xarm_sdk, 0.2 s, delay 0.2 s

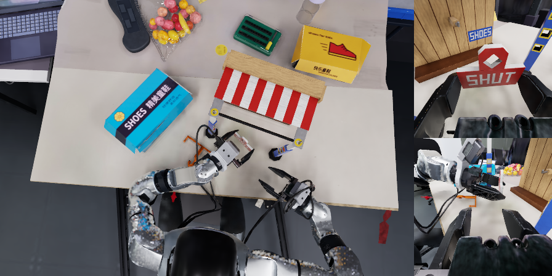R 233 -149 101, 48 87 -10, 88 -48 -2, 45. L 325 -68 82, 72 -64 -28, -67 -74 -3, 72. Camera 154 24 919, 19 3 -98, 17 -99 1
right.set_servo_cartesian([233.4, -149.0, 101.3, -168.5, -84.4, 49.9])
right.set_gripper_position(457)
left.set_servo_cartesian([325.2, -67.6, 81.6, -174.5, -73.9, -47.3])
left.set_gripper_position(731)

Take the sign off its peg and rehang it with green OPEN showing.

right.set_servo_cartesian([231.0, -129.0, 107.3, -173.0, -84.0, 61.7])
right.set_gripper_position(463)
left.set_servo_cartesian([272.9, -56.0, 85.6, -176.0, -74.1, -62.1])
left.set_gripper_position(618)
